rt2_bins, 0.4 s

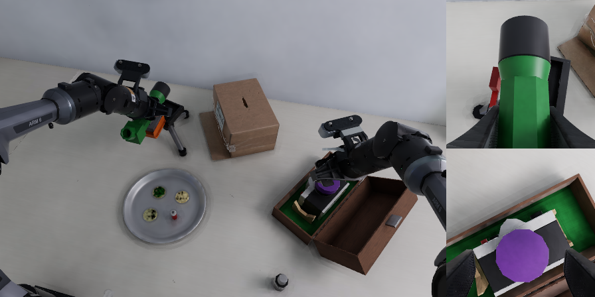R 413 -212 126, 32 21 -92, 54 -84 -1, 72. L 473 248 147, 62 -2 -78, -3 -100 1, 36. Camera 1 -67 688, 58 15 -80, 25 -97 0

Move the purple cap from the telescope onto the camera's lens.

0 129 128 128 128 128 128 71 128 128 128 128 128 128 255
